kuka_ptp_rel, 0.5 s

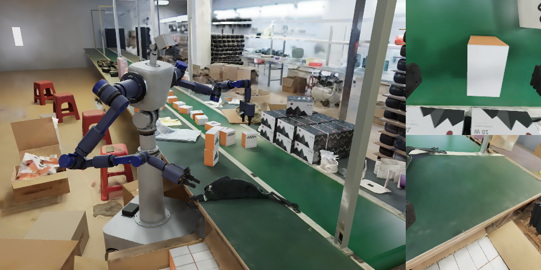R joints -115 67 108 -135 23 33 -10, 454 -423 623, 93 2 -36, 12 -96 27, 82. L joints 17 48 -33 -91 -69 102 97, 492 481 663, 0 0 -100, -68 74 0, 82. Camera 933 -1609 1333, -33 88 -34, 94 35 0

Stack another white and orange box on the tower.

L: PTP_REL {A1 1.67, A2 -0.30, A3 -1.53, A4 3.61, A5 1.80, A6 -1.31, A7 6.39}
L: GRIP(82.0)
